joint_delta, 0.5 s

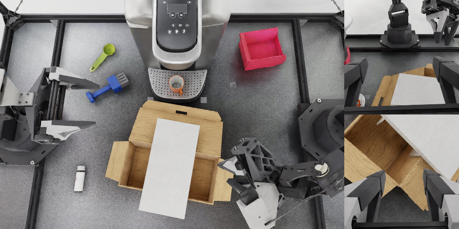R joints 34 -15 34 -35 47 15, -130 -108 203, 8 61 -79, 77 47 44, 40. L joints -1 -56 71 -5 -16 2, -3 173 312, 0 -100 4, -100 0 3, 71. Camera -165 1 815, 27 2 -96, 1 -100 -2

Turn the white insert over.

R623698366345686581500
